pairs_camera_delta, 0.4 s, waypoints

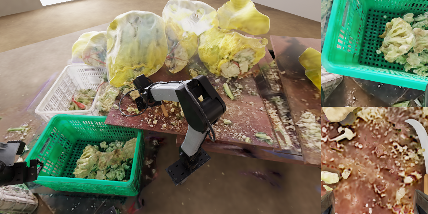R -70 -17 824, -14 15 98, 95 -27 18, 78. L -489 217 537, -16 13 98, 98 -4 17, 96. Camera 1042, 1 -62 -78

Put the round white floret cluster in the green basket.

R: position x=-81 y=-47 z=+51 rotation rx=+19.7 ry=-3.3 rz=+7.9 grip=+5 | L: position x=-23 y=+8 z=-33 rotation rx=+9.8 ry=+7.8 rz=+1.2 grip=+2
